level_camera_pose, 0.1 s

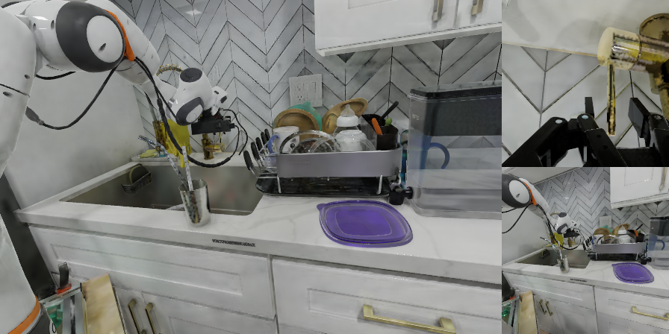R -159 189 1060, 7 67 74, -100 -1 9, 41. Camera 557, -4 33 94, 99 11 0
R460547515507567574400499509041

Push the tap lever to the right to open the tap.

R460547514506567574400499509040
